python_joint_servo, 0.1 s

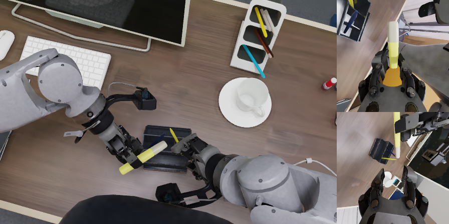R joints 35 -42 -23 -135 -43 -29 32, 307 -12 319, 23 55 -80, 60 56 57, 49. L joints 21 -33 -21 -108 -33 1 -76, 273 93 281, -40 -65 -65, -46 -47 75, 23. Camera 190 -4 1034, 27 7 -96, 25 -97 0
right.servo_j([0.604, -0.733, -0.407, -2.350, -0.751, -0.514, 0.560])
right.gripper.move(0.049)
left.servo_j([0.367, -0.579, -0.365, -1.892, -0.583, 0.014, -1.334])
left.gripper.move(0.023)

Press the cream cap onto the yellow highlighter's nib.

right.servo_j([0.699, -0.596, -0.382, -2.385, -0.699, -0.632, 0.532])
right.gripper.move(0.050)
left.servo_j([0.301, -0.398, -0.316, -2.018, -0.463, 0.118, -1.296])
left.gripper.move(0.000)
